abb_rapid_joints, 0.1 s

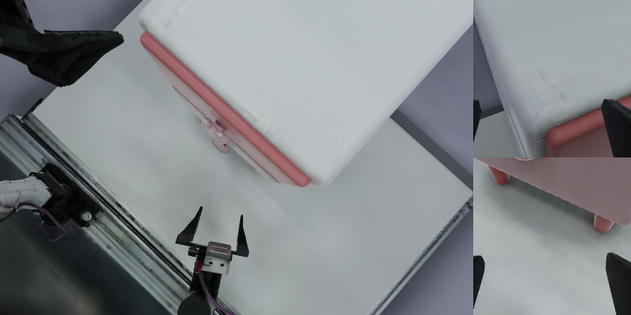R joints 52 66 32 23 21 3, 276 -46 202, 84 50 -19, 51 -86 1, 89. L joints -2 87 123 -34 23 -1, 400 230 559, 91 -42 3, -42 -91 1, 89. Camera 364 -12 870, 4 4 -100, 68 -74 0
T_ROB_R: MoveAbsJ [52.2,65.8,32.0,22.9,20.9,3.2], vmax, fine, tool0;
T_ROB_R: g_MoveTo 89.4;
T_ROB_L: MoveAbsJ [-1.8,86.7,123.2,-34.2,22.8,-0.8], vmax, fine, tool0;
T_ROB_L: g_MoveTo 89.5;

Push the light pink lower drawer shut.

T_ROB_R: MoveAbsJ [52.2,65.9,32.3,23.2,20.8,3.1], vmax, fine, tool0;
T_ROB_R: g_MoveTo 89.5;
T_ROB_L: MoveAbsJ [-1.9,86.7,123.4,-34.9,22.4,-0.6], vmax, fine, tool0;
T_ROB_L: g_MoveTo 89.8;
